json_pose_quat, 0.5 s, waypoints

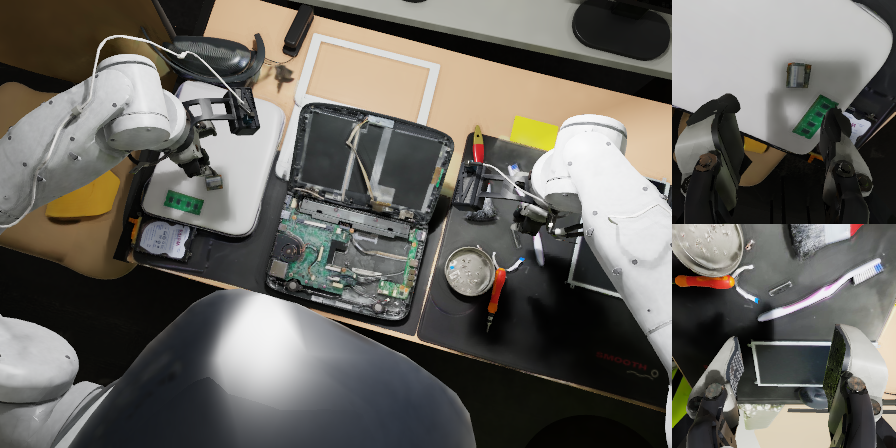R 472 -204 171, -1 -1 -100, 99 17 -1, 60. L 348 303 145, 9 -11 -99, -78 -63 0, 53. Camera 190 -8 1045, 16 7 -99, 41 -91 0
{"right": {"position": [0.472, -0.204, 0.171], "rotation": [0.000, -0.646, -0.764, 0.004], "gripper": 0.060}, "left": {"position": [0.348, 0.303, 0.145], "rotation": [0.032, 0.901, -0.429, 0.064], "gripper": 0.053}}

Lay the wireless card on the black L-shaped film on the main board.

{"right": {"position": [0.473, -0.203, 0.172], "rotation": [0.001, -0.645, -0.765, 0.002]}, "left": {"position": [0.335, 0.295, 0.106], "rotation": [0.001, 0.884, -0.467, 0.001], "gripper": 0.047}}
